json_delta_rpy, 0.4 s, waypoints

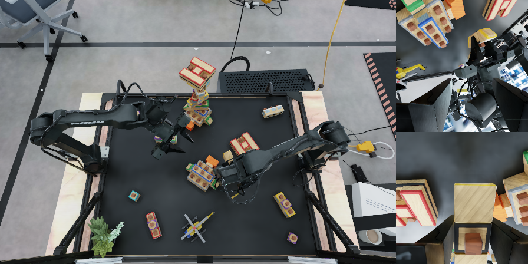R -16 -116 86, 40 18 -90, -46 89 -3, 31. L 11 59 213, -31 -75 -59, 61 -63 47, 44. Camera -295 17 1010, 41 0 -91, 0 -100 0

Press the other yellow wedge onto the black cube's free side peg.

{"right": {"position": {"x": -27.8, "y": -96.0, "z": -39.3}, "rotation": {"roll": -7.1, "pitch": 20.0, "yaw": -22.6}, "grip": 0.00}, "left": {"position": {"x": 0.0, "y": 0.1, "z": 0.3}, "rotation": {"roll": 0.0, "pitch": 0.0, "yaw": 0.1}, "grip": 0.57}}
